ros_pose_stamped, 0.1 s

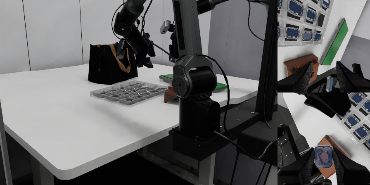R 297 20 170, -14 57 -81, 76 -46 -45, 36. L 361 86 157, 14 -75 -64, 32 -58 75, 46. Camera -343 810 302, 70 -66 -27, -68 -73 0
right_pose: {position: {x: 0.2974, y: 0.0198, z: 0.1697}, orientation: {x: -0.851, y: -0.425, z: -0.067, w: 0.300}}
right_gripper: {position: 0.0363}
left_pose: {position: {x: 0.3610, y: 0.0856, z: 0.1567}, orientation: {x: 0.889, y: 0.178, z: -0.006, w: 0.422}}
left_gripper: {position: 0.0462}

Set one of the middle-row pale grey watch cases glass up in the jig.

right_pose: {position: {x: 0.2624, y: 0.0161, z: 0.1683}, orientation: {x: -0.758, y: -0.612, z: -0.086, w: 0.209}}
right_gripper: {position: 0.0310}
left_pose: {position: {x: 0.3605, y: 0.0851, z: 0.1550}, orientation: {x: 0.891, y: 0.175, z: -0.002, w: 0.418}}
left_gripper: {position: 0.0463}
